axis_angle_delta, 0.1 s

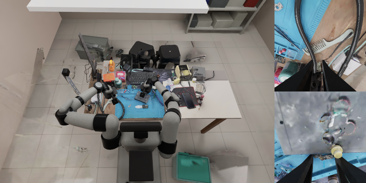R 521 -75 11, 1 0 -100, 41 91 0, 36. L 392 223 161, 8 4 -100, -47 88 0, 15. Camera -186 15 1228, 51 -1 -86, -1 -100 0

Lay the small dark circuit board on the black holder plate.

right position: -0.1 -0.1 0.6; rotation: -0.82 0.23 0.52 0.3; gripper: 2.9
left position: 0.0 0.0 0.0; rotation: -0.59 0.74 0.32 0.1; gripper: 1.7
